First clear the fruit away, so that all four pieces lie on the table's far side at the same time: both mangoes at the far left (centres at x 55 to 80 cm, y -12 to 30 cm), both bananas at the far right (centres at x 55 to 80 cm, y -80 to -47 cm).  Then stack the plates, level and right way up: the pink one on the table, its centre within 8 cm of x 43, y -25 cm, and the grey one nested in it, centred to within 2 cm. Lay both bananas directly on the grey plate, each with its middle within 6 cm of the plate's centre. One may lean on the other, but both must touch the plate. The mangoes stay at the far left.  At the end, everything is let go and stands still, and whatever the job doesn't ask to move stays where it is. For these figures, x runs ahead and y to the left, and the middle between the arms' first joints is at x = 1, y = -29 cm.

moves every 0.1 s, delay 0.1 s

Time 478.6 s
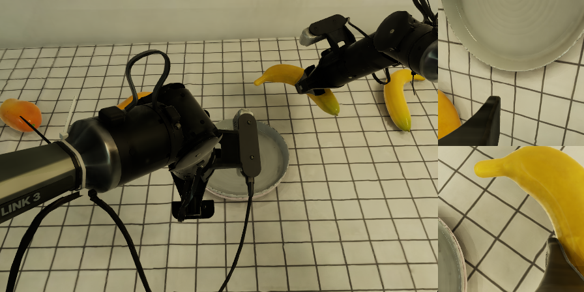C552 R535627385458579545581510558034 L484617328498591541506541409099

R466504474498503501490 L466498495499492501500
R467504473498503500490 L466499495499492501500
R468506472498502500490 L466501494499491501500
R469507471498502501490 L467502493499491501500
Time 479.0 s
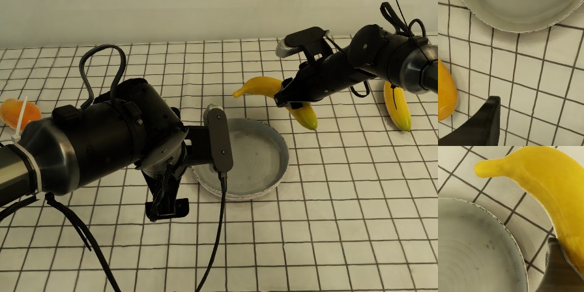C552 R525627377459580544583513555034 L476615326495591541512541410099

R471509470 L467503492499490501500
R472511469499502501490 L466503492499490500500
R475516472 L466503491499490500500
R478521475499501501490 L467504491499490501500
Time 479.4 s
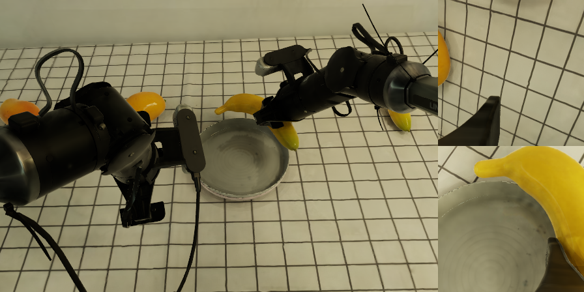C552 R516630365459581543584515552034 L465614324491591540521541411099

R485523484 L468505490499490500500
R491524491 L468506488499490500500
R496519497 L468507487499491501500
R497519498 L470507487500491500500
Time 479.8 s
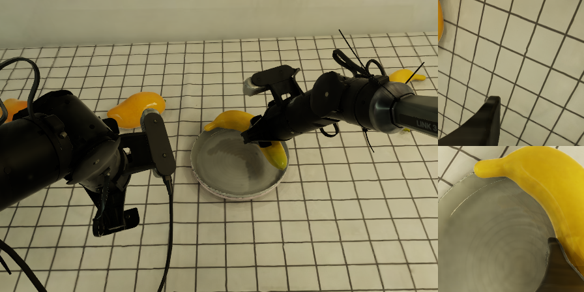C552 R513635362458580543584516552034 L455615320487592538529540413099

R498516497 L472508488500491500500
R498513497 L474508489500491500500
R498511497 L478508491500493500500
R498510497 L481507492501494500500
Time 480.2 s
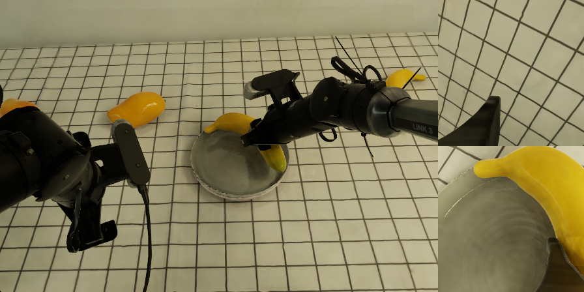C552 R513636362458580543584516552034 L447616315484592536536539416099

R498511497499500499517 L487506496501496500500
R498511497499500499517 L493504499501497500500
R502497496499500499513 L496503501
R506482496 L496503501
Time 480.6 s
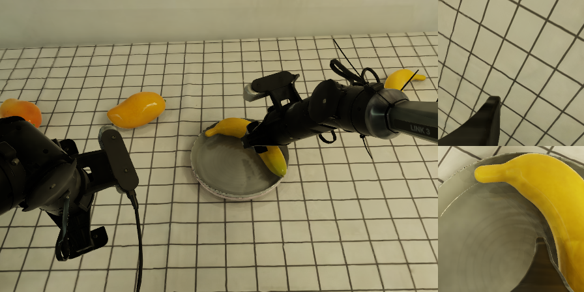C552 R513638361459580543584515552050 L445617314483592536539539417099

R516474502499503499500 L496503501
R524471508499505499500 L496502501
R533475517500508498500 L497502501
R538479523500509498500 L498501501
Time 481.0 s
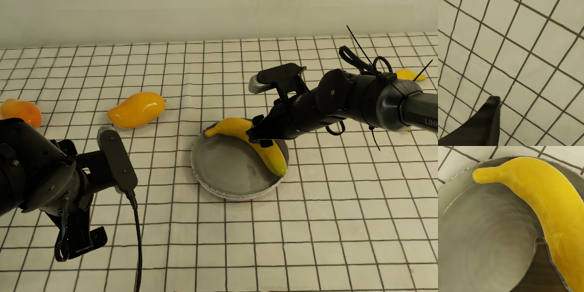C552 R518631363462581543586515548050 L444617314483592536539540417099

R539484525500510498514
R540487525499510498514
R540491524499511498507
R542496523498511497500
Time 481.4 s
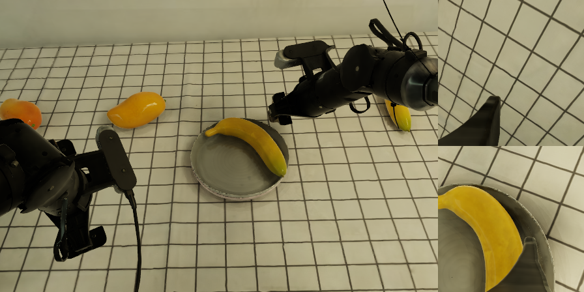C552 R530627371468582548591514538063 L444618314483592536540540417099

R542499521498511497500
R543499521498511497500
R544499520499512497500
R544499519499512497500
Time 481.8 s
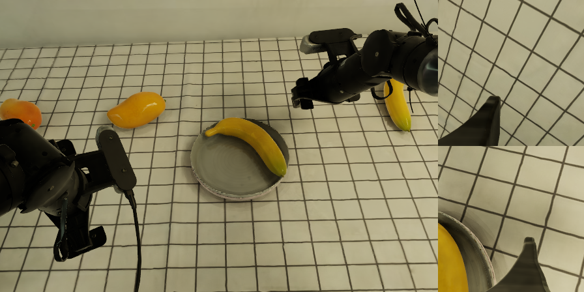C552 R542627378476583550596511527064 L444618314483592536540540417099

R545499518499512497500
R545499517499512497500
R546499515499512497500
R547499514499512497500
